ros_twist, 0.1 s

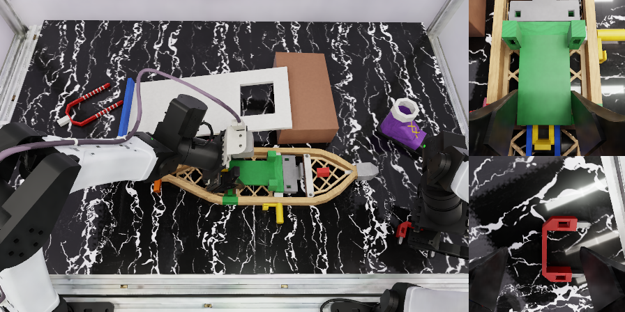R 179 -416 24, -19 -46 -87, -93 37 1, 85. L 298 -35 34, 0 -87 -50, -100 1 -1, 58. Camera -10 -11 724, 45 -1 -89, 0 -100 1

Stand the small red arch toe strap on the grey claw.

right_twist: {linear: {x: 0.023, y: 0.058, z: 0.107}, angular: {x: 0.18, y: 0.24, z: 0.31}}
right_gripper: {position: 0.085}
left_twist: {linear: {x: 0.000, y: 0.000, z: 0.000}, angular: {x: 0.00, y: 0.00, z: 0.00}}
left_gripper: {position: 0.044}
